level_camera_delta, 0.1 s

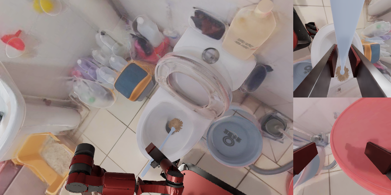R 616 1196 -492, 37 62 69, 61 40 -69, 92. L -163 911 -173, -38 92 8, -64 -32 70, 20. Camera 1466, -23 97 11, 97 23 0

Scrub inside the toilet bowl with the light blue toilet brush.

R500500500500500500500 L486583525479501507480
